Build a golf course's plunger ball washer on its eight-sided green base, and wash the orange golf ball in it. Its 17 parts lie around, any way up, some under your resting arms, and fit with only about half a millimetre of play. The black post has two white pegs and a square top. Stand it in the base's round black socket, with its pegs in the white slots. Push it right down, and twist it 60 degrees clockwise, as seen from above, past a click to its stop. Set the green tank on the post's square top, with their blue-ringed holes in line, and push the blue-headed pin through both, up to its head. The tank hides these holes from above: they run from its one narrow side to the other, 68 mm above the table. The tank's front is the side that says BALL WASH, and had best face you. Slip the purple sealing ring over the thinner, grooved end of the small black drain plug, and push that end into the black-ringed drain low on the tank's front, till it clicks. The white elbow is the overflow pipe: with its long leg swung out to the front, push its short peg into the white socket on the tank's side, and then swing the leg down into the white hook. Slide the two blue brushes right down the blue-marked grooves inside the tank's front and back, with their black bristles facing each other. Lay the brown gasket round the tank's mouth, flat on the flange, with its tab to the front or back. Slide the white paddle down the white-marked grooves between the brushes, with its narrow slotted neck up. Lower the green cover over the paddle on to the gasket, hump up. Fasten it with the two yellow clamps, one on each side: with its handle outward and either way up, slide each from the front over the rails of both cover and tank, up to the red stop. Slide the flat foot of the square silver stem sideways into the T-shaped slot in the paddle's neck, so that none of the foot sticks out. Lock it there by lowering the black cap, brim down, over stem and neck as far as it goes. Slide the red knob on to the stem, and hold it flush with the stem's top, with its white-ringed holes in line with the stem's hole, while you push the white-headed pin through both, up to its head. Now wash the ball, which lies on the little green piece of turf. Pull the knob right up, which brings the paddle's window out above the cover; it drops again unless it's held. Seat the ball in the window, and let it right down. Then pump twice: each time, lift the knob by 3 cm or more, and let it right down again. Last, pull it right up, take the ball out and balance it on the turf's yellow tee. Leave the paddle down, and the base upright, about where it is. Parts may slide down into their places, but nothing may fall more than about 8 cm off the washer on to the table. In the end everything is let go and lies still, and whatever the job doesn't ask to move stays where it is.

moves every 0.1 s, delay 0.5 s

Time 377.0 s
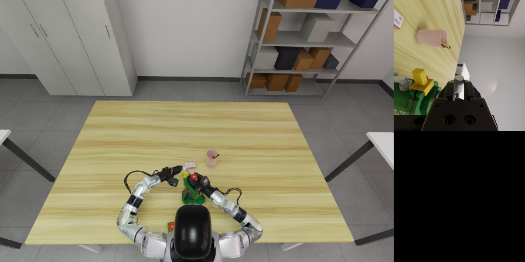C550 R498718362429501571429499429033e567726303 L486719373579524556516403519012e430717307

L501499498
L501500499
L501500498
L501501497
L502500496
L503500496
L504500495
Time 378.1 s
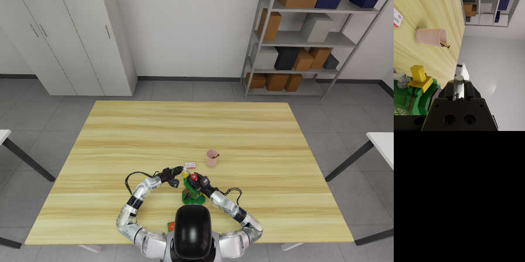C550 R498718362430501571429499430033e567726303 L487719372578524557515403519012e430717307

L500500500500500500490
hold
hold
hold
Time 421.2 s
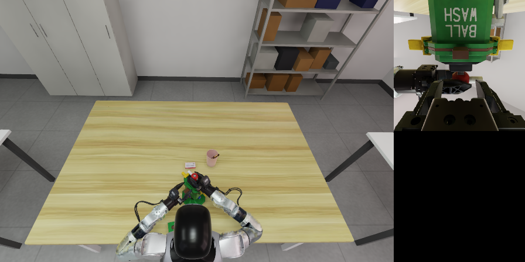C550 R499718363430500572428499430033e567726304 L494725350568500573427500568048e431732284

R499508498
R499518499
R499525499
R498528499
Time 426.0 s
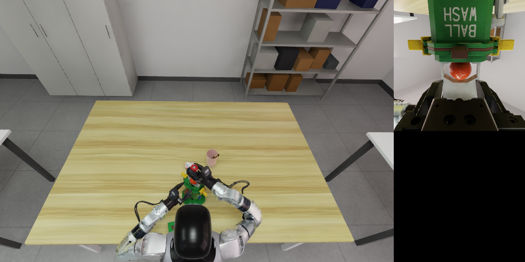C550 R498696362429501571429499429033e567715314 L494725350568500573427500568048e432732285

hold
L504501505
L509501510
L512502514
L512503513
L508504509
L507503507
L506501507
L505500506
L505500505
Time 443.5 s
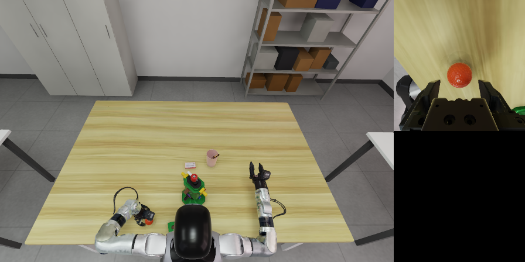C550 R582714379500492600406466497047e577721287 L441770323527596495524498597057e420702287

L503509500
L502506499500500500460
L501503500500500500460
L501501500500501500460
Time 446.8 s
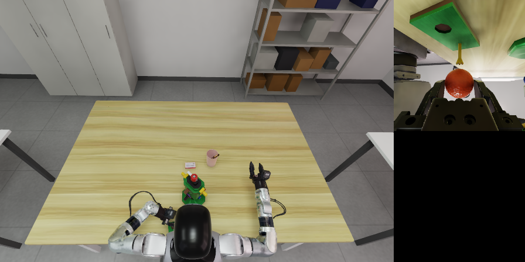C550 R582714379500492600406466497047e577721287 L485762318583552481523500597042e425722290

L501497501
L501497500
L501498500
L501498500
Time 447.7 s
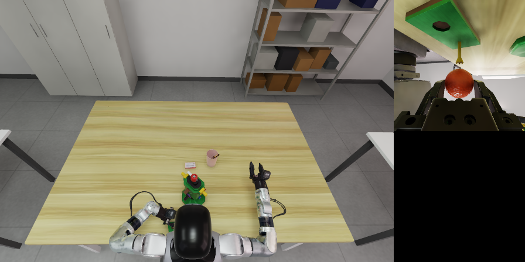C550 R582714379500492600406466497047e577721287 L487762317584550480523499597042e426722291

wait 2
L499502500
L499503500
L498505500
L499506500
L499506499
L499505498
L500505498
L500505498
L500505498
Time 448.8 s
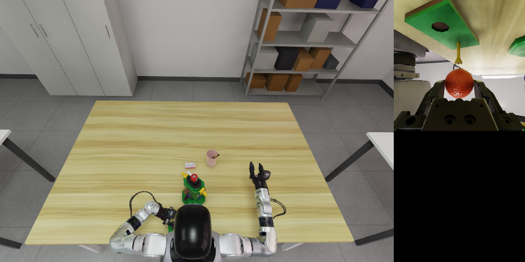C550 R582714379500492600406466497047e577721287 L486762318585550481523499597042e426723291

L500505498
L500504498
L500503498
L500503498
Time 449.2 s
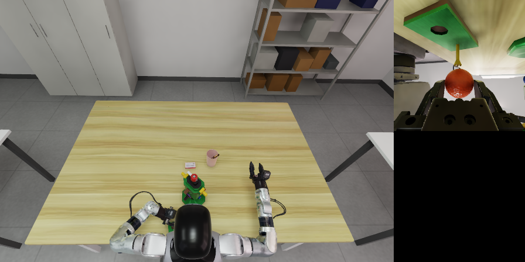C550 R582714379500492600406466497047e577721287 L486763318585550481523499597042e426723291

L500503498
L500502498
L500501498
hold
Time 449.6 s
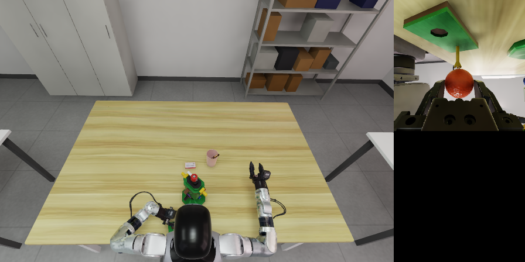C550 R582714379500492600406466497047e577721287 L486764318585550481523499597042e427723291

hold
hold
hold
hold
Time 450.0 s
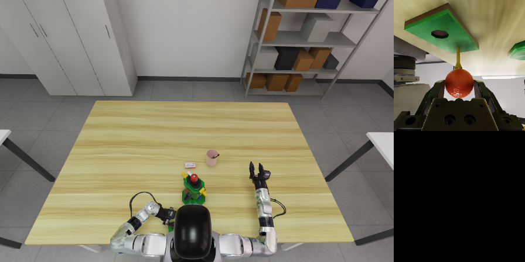C550 R582714379500492600406466497047e577721287 L486764318584550480523499597042e427724291

hold
L501501500
hold
hold
L501501500
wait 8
L500500500500500500514
hold
hold
L501498501500500499491
L501498501500500499490
L501498501500500499494
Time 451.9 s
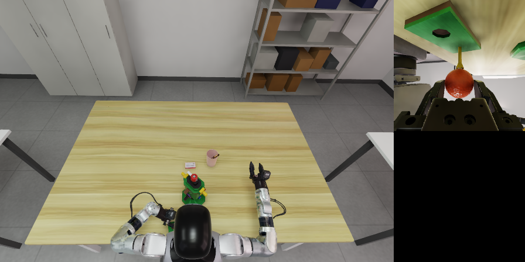C550 R582714379500492600406466497047e577721287 L487764317585549480524499597042e427724291

L501498501
hold
hold
L500499500500500499513
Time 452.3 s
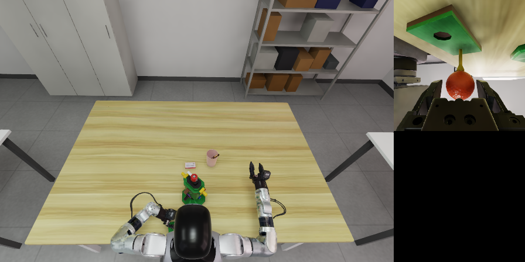C550 R582714379500492600406466497047e577721287 L486765317584550479524500597048e427724291

L500500500500500499513
L500500500500500500508
hold
hold
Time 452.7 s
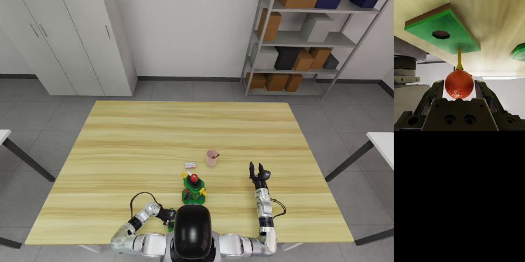C550 R582714379500492600406466497047e577721287 L487765318584550480524500597045e427724291

hold
hold
hold
hold
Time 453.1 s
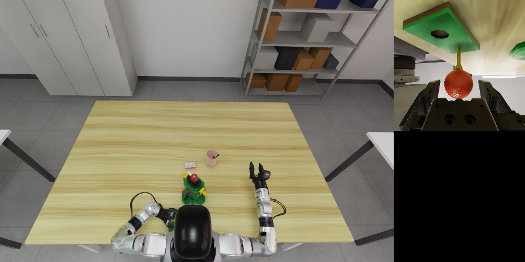C550 R582714379500492600406466497047e577721287 L487765318585549480523499597057e427724291

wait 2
L497499501
L495497501
L490494503
L487491504
L482488507500497498500
L480486510500496498500
L477481522499487496500
L477478532499480494500
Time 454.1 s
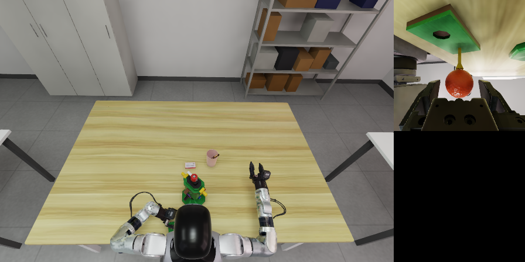C550 R582714379500492600406466497047e577721287 L485764318584550480524500597057e426723291

L474471542501471490500
L472465549503467487500
L471461553507463484500
L471459554509462483500
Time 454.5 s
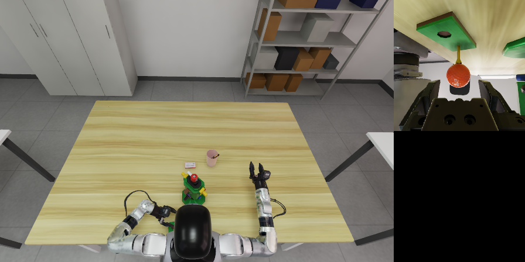C550 R582714379500492600406466497047e577721287 L479760320585550482520500598057e424720290

L469461551511462484500
L468462550512462485500
L465464547512462486500
L464465545511462486500
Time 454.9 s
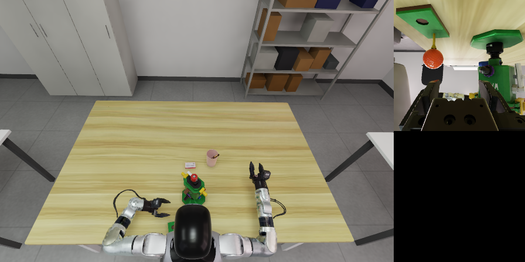C550 R582714379500492600406466497047e577721287 L470751333591540511488499599057e422716287

L460467541510462486500
L457468538509462486500
L451470534507462485500
L447471531506462484500
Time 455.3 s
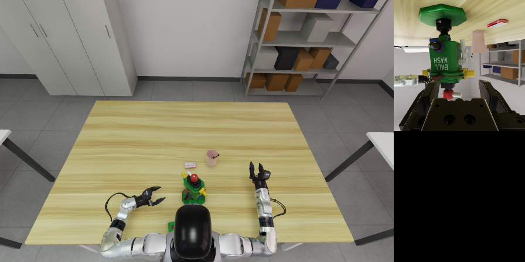C550 R582714379500492600406466497047e577721287 L460740350581521554446495584057e422714283

L443471527503464481500
L442470524502466479500
L452474518501475479500
L462479513501483481500
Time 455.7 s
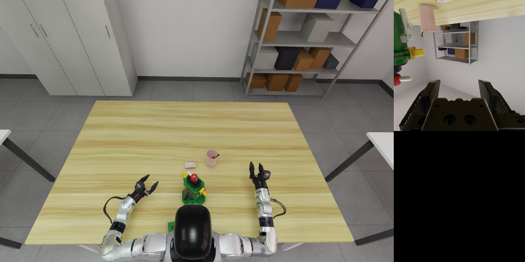C550 R582714379500492600406466497047e577721287 L447729364551502586414498551057e422716281

L474487507500490486500
L483492504500494490500
L490495502500497495500
L494496501501498498500
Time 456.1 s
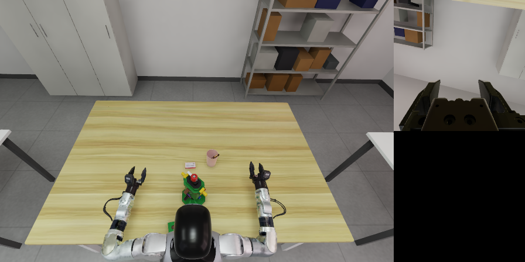C550 R582714379500492600406466497047e577721287 L430719374511491599402517513057e423717282

L496497500
L496497500
L496497500
L496497500
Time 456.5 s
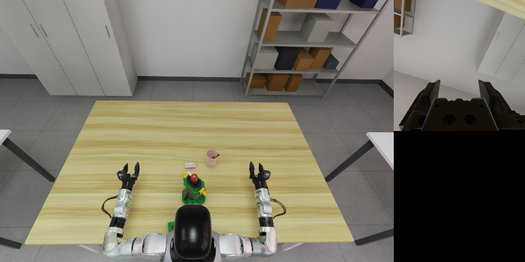C550 R582714379500492600406466497047e577721287 L422715376499491600405533502057e423717284

L498497500
L499498500
hold
hold
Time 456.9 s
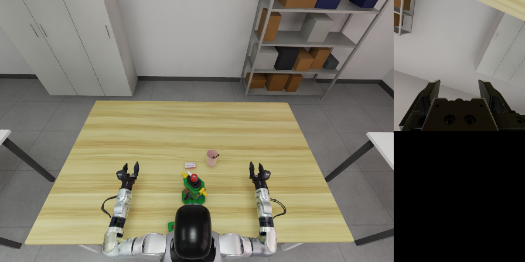C550 R582714379500492600406466497047e577721287 L422715377498491600406534501057e423717285

hold
hold
hold
hold
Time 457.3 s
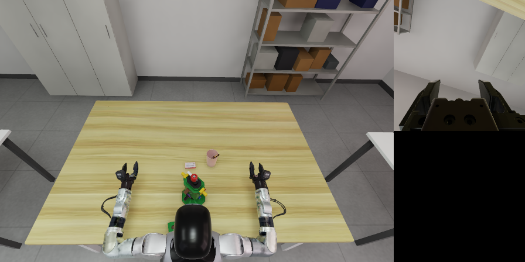C550 R582714379500492600406466497047e577721287 L421714377497490599406534500057e423717285

hold
hold
hold
hold
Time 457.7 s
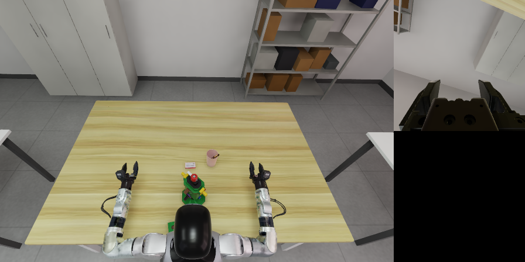C550 R582714379500492600406466497047e577721287 L421714377497490599406534500057e423717285

hold
hold
hold
hold
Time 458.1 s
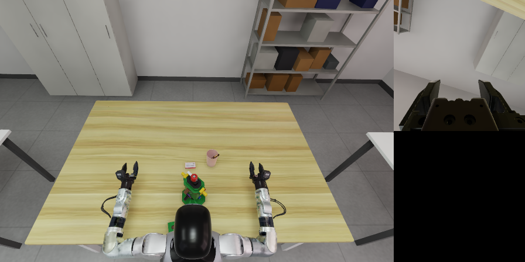C550 R582714379500492600406466497047e577721287 L421714377497490599406534500057e423717285

hold
hold
hold
hold
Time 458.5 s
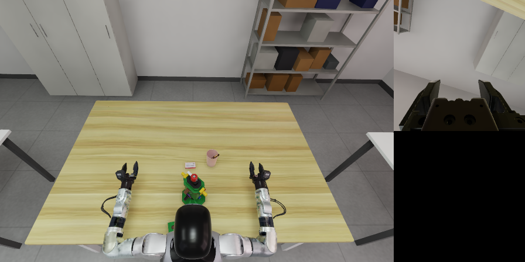C550 R582714379500492600406466497047e577721287 L421714377497490599406534500057e423717285

done
